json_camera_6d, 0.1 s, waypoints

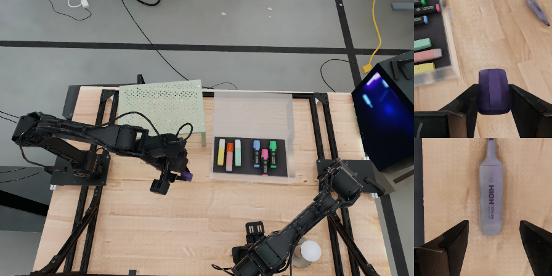R 161 383 901, -1 39 92, -10 -91 39, 45. L -72 117 861, 59 50 63, -30 87 -40, 26. Camera 1032, -1 -40 -91
{"right": {"position": [0.161, 0.383, 0.901], "rotation": [-0.995, 0.089, -0.049, -0.101, -0.915, 0.391], "gripper": 0.045}, "left": {"position": [-0.072, 0.117, 0.861], "rotation": [0.744, -0.043, -0.666, -0.305, 0.866, -0.396], "gripper": 0.026}}

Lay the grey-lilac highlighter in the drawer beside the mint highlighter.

{"right": {"position": [0.166, 0.398, 0.936], "rotation": [-0.992, 0.112, -0.054, -0.124, -0.911, 0.392], "gripper": 0.036}, "left": {"position": [-0.072, 0.117, 0.861], "rotation": [0.735, -0.052, -0.676, -0.303, 0.867, -0.395], "gripper": 0.000}}
